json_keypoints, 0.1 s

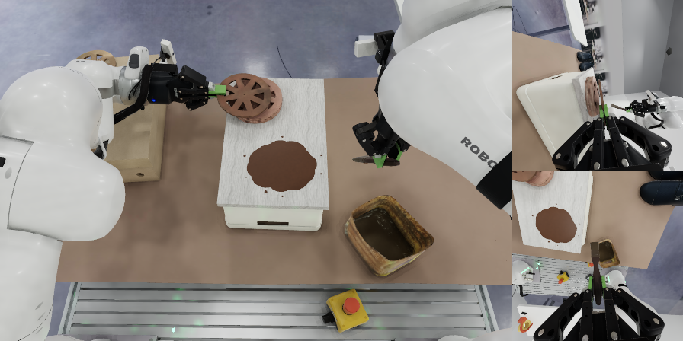R 293 -186 341, -7 -1 -100, 21 -98 -1, 20. L 557 113 197, -5 -100 -7, 0 -7 100, 6. Camera -11 0 869, 47 4 -88, 0 -100 -4
{"right": {"points": [302.0, -185.0, 460.2, 289.2, -166.5, 340.7, 297.5, -205.5, 340.4]}, "left": {"points": [562.7, 232.2, 205.7, 557.1, 111.7, 209.7, 557.1, 113.6, 184.2]}}

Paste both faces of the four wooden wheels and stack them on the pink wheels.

{"right": {"points": [302.0, -184.8, 460.1, 291.3, -176.1, 340.5, 295.4, -195.7, 340.4]}, "left": {"points": [563.6, 232.1, 197.9, 557.9, 111.8, 199.3, 557.9, 113.2, 179.4]}}
